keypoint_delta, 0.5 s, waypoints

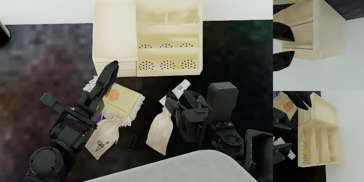R 110 694 243, -22 63 75, 97 18 14, 34. L -63 766 355, 48 0 88, 0 -100 0, 23. Camera 883, 0 94 34, 100 0 0

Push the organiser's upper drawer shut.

R500500500505501501496499500 L475492451500494501500503501
